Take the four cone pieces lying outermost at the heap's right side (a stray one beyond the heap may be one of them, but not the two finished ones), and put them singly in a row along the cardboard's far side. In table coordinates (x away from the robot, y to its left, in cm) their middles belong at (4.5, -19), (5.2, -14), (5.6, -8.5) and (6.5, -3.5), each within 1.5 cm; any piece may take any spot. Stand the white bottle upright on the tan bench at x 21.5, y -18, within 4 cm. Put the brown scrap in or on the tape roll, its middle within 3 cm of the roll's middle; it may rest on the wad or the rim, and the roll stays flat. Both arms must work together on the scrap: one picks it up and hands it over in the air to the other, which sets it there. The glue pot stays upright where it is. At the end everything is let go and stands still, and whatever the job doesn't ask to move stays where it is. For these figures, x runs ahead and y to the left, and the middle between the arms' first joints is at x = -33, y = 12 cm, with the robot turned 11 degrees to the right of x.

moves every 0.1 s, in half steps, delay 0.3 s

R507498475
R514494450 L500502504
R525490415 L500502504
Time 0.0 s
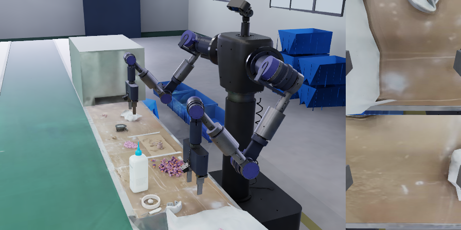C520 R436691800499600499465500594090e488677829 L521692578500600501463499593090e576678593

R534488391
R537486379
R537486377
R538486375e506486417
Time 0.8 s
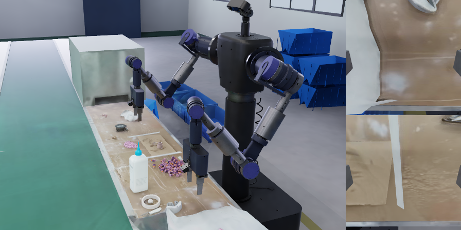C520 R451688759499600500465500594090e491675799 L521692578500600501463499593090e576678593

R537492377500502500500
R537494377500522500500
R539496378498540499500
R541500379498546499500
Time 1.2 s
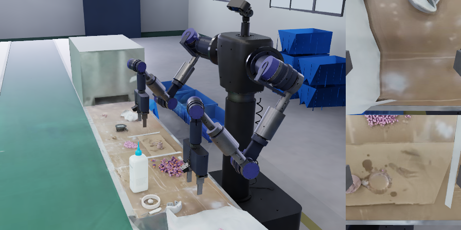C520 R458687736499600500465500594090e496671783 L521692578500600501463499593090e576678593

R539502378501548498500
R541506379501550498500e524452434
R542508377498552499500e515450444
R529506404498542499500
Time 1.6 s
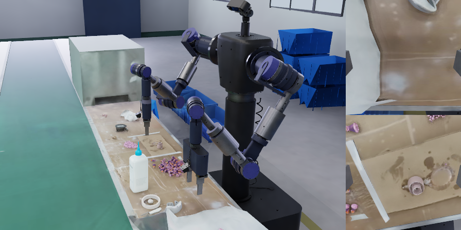C520 R466688710499600500495500600090e506663765 L521692578500600501463499593090e576678593

R522504429500532500500
R512500462500516500500
R503496491e483494500
Re481500506
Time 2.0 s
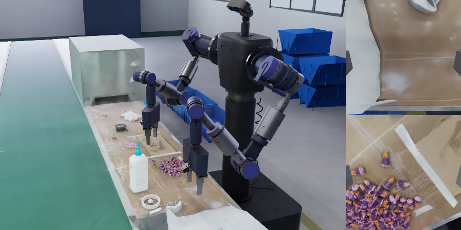C520 R474691686499600500534500594090e511654754 L521692578500600501463499593090e576678593

R496496500
R498496499
hold
hold
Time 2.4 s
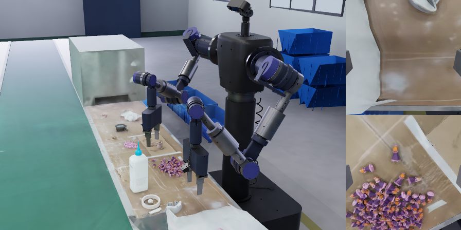C520 R475691684500600499535501594090e510653752 L521692578500600501463499593090e576678593

hold
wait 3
R503522493504502508460
R503542486507504515460
R506554483508502518460e501512509
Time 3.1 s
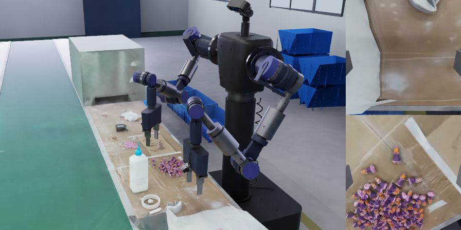C520 R474691684499600499535501594090e510653752 L521692578500600501463499593090e576678593

R506562483509502521474e497512509
R502544490505502515489
R502524494
R501520498
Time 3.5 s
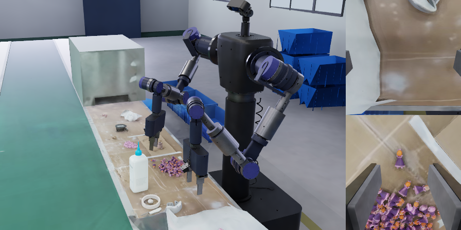C520 R475699681488599504537500593036e512654753 L521692578500600501463499593090e576678593

R502520501e477504511
R502512501e475502510
hold
hold
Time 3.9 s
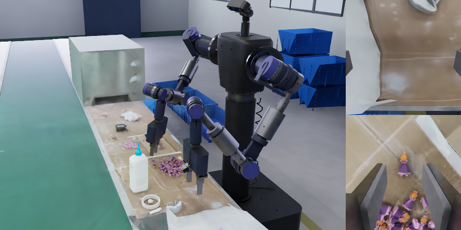C520 R476706680485599506538501592030e511655754 L521692578500600501463499593090e576678593

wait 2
R499516497
R498530495
R500526496
R499520497e481500506
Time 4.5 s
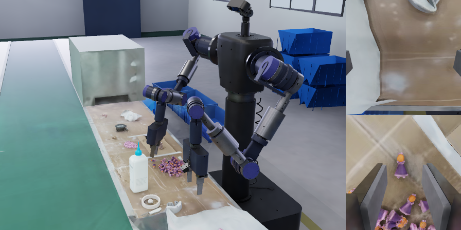C520 R475707681484599506538500592029e509656755 L521692578500600501463499593090e576678593

R500516500e476500508
R497514501
R498508499502500501471
R500502500502500501471
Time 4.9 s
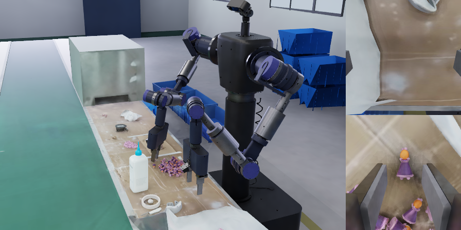C520 R476713680484599506538500592029e508657756 L521692578500600501463499593090e576678593

R500498500500500500485
R500500500500500500485
R500500500500500500485
hold
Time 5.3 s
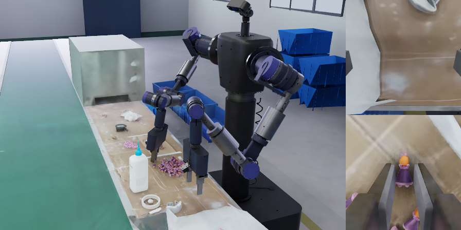C520 R475714680484599507538500592015e506656756 L521692578500600501463499593090e576678593

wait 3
R500474500
R500446500
R498434516500490500490
R496434533500480500490
R493460542500462500490e456524543
R493486547500446500490e450534560
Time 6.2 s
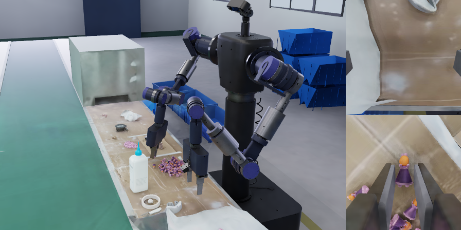C520 R476704680484598506535500594015e504656757 L521692578500600501463499593090e576678593

R492500557500442500490
R492502561500442500490
R493504564500442500490
R493504564500442500490
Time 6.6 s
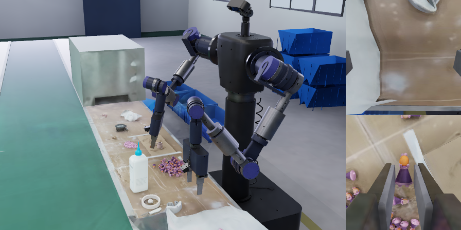C520 R474698690483598499499501600015e496661767 L521692578500600501463499593090e576678593

R494506551500446500490
R494508538500448500490
R495532530500472500490
R494556528
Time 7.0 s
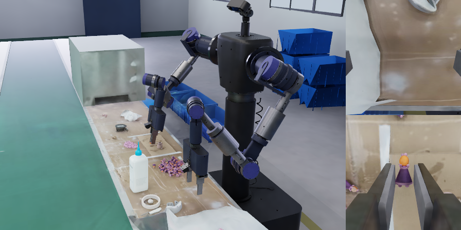C520 R473699701484598492460501592015e490667780 L521692578500600501463499593090e576678593

R498552516
R500542504
R502532501
R501524503
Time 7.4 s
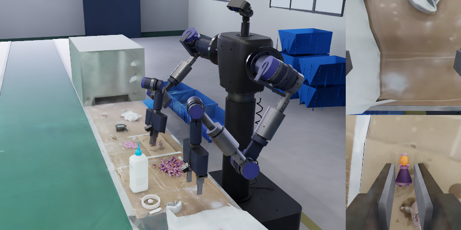C520 R472707708486599490444501583015e487671790 L521692578500600501463499593090e576678593

R500512500
hold
hold
hold
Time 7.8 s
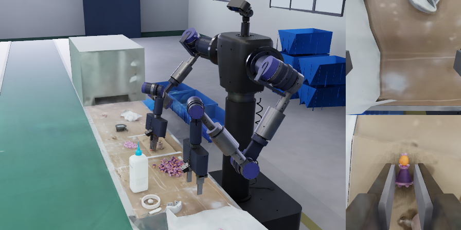C520 R473712708486599490444501583015e489673793 L521692578500600501463499593090e576678593

R500500500500500500514
R500500500500500500513
R500500500500500500506
hold
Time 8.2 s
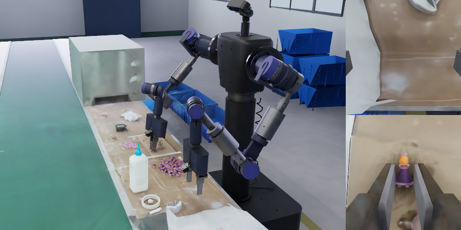C520 R473712708486599490444501583022e489673793 L521692578500600501463499593090e576678593

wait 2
R500470500
R500442500
R510438485500486500500
R522442470500472500500
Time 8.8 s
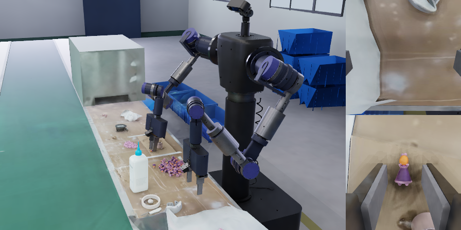C520 R473712708486599490444500583029e488673792 L521692578500600501463499593090e576678593

R527464463499456502500
R527486461499444502500
R531496456500440500500
R533498452500440500500
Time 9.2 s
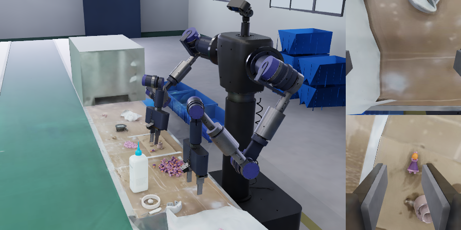C520 R476699703488599488428500570029e485668786 L521692578500600501463499593090e576678593

R535498453500440500500e502486473
R534500455500440500500e504486472
R530504460499450497500
R523506468501458498500
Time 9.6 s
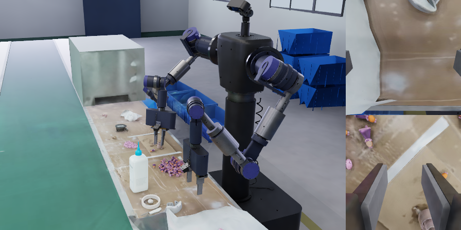C520 R483699694495599484404499529029e482664782 L521692578500600501463499593090e576678593

R516520480500478500500
R508534490e523516502
R503530497e524518505
R504524500
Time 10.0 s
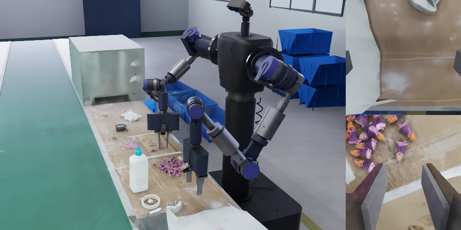C520 R488700687501599483400501500029e482662778 L521692578500600501463499593090e576678593

R500512500
R500504500
hold
hold
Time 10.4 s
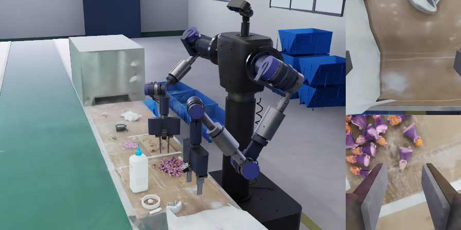C520 R489706686501598483400501499029e485664779 L521692578500600501463499593090e576678593

R502516501500512500500
R502532501500524500500
R504530501500518500500
R504522501500508500500
R502518501
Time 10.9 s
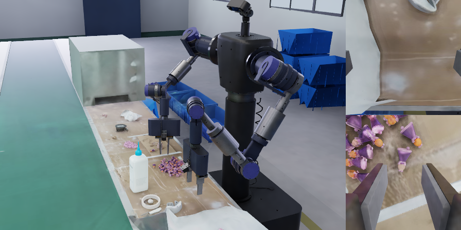C520 R489708686500598483400500505029e486665779 L521692578500600501463499593090e576678593

R500516500
R500510500500500500471
R500502500500500500471
R500500500500500500490
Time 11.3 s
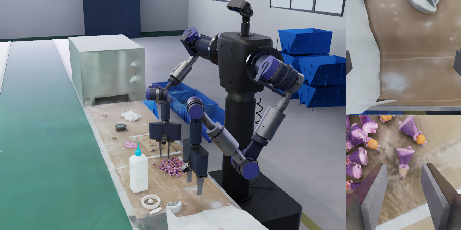C520 R489713686499598482401501511029e489667780 L521692578500600501463499593090e576678593

R500500500500500500492
R500500500500500500492
R500500500500500500492
hold
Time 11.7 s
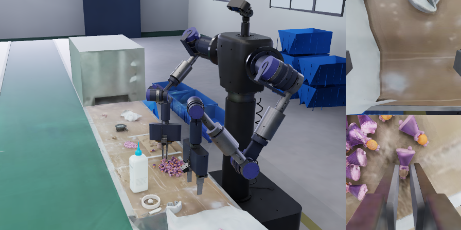C520 R490714686499598482401501511009e488667780 L521692578500600501463499593090e576678593

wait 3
R500468500
R500438500
R479430533500492500492
R458432566500484500492
R439462590500478500492
R431492604500474500492
R427502609500474500492e463514599
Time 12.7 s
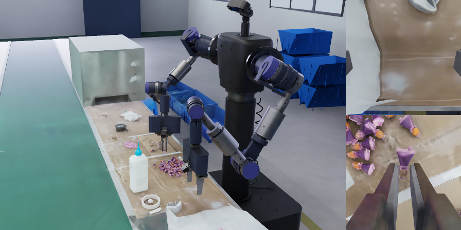C520 R486701693500599483400501505009e483665784 L521692578500600501463499593090e576678593

R432504607500474500492e470510598
R452528578500484500492
R469552548502492501492
R487554523
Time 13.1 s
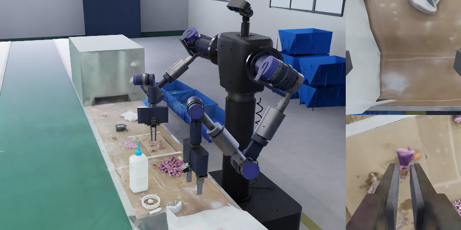C520 R473699712503598482401500486009e475666799 L521692578500600501463499593090e576678593

R497548507
R499536502
R500526500
R500514500
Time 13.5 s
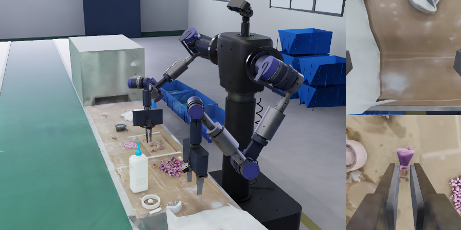C520 R467708721504598483402500480009e474669811 L521692578500600501463499593090e576678593

hold
hold
hold
R502500501500500500520
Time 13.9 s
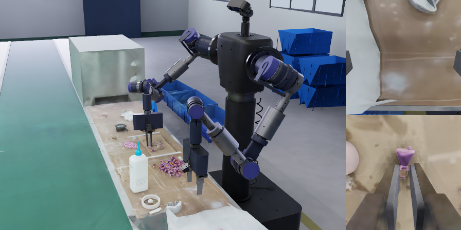C520 R467712721504599483402500480009e475670813 L521692578500600501463499593090e576678593

R500500500500500500520
R500500500500500500509
hold
hold
hold
